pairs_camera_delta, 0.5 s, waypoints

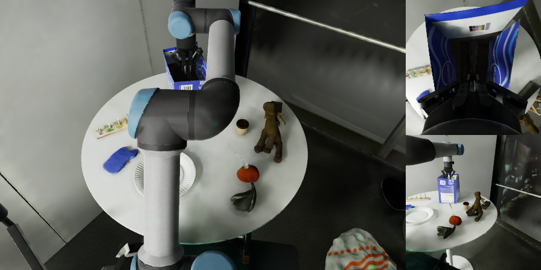R -63 -270 1134, 0 67 74, 96 -20 19, 13. Camera 870, 0 -67 -75

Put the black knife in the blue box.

position x=+4 y=+72 z=+81 rotation rx=+1.4 ry=+3.1 rz=-3.2 grip=-13
